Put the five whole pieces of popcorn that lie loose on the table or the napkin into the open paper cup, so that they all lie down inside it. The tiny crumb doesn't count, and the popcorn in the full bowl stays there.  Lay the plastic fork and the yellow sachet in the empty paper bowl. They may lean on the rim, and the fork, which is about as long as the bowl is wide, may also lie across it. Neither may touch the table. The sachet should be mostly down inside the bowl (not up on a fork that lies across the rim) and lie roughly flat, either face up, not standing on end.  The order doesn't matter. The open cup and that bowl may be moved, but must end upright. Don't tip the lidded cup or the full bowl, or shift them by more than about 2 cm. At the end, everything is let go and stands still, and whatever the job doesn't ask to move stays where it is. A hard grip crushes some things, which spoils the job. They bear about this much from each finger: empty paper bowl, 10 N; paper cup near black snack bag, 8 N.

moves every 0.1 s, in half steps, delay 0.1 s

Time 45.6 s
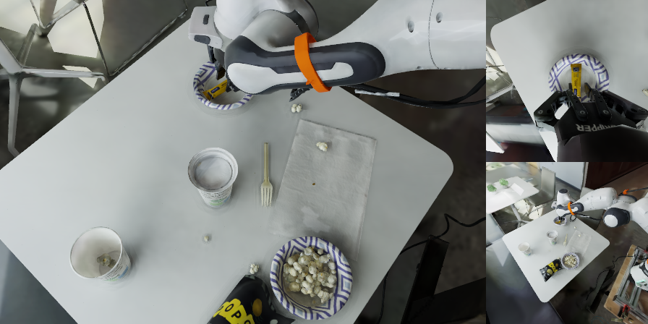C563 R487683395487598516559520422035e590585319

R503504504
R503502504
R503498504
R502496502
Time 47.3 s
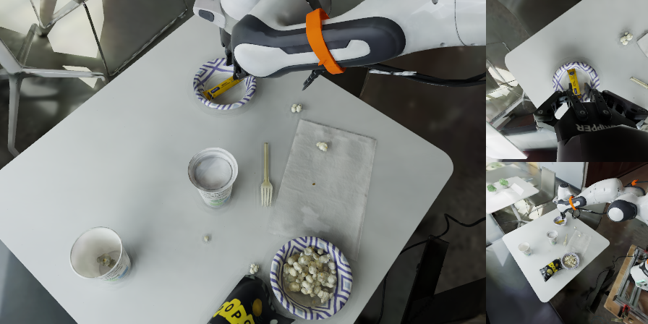C563 R494672396492598515537518409035e592571317

R643488437474574501506
R645490435475576505506
R647496435481568508506
R647500435485562510500
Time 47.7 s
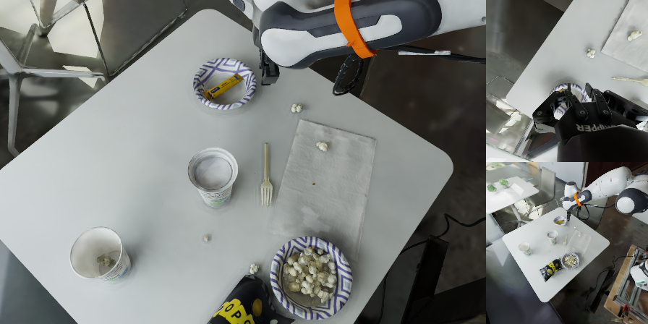C563 R515672390497600505498505400041e597556315

R622510440489544509500
R595518447491532509500
R559512459495518507500
R534504472497510508500
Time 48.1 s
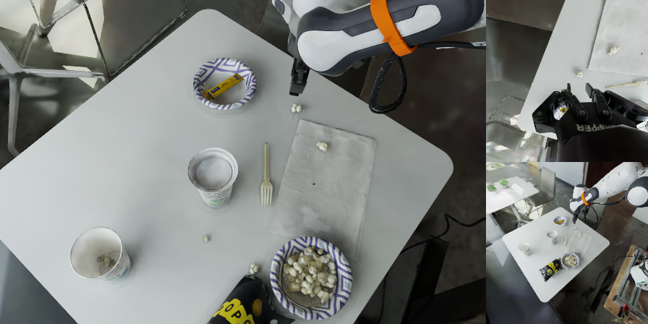C563 R528675386497600502481501402042e602548312

R517496480499506508500
R510492485499504508500
R506490487499504508500
R506492487499504508500
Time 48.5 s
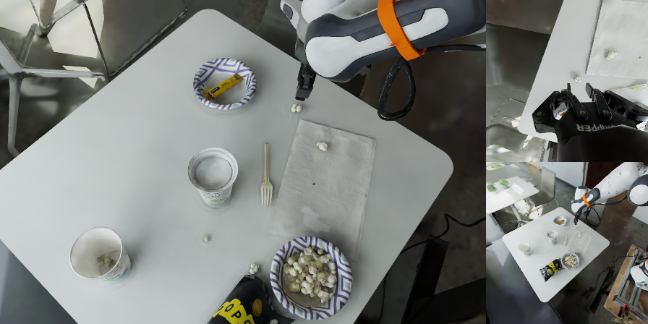C563 R530675384496600502478501402042e603546312

R506492487499502506500
R505496489
R503498492
R500500496
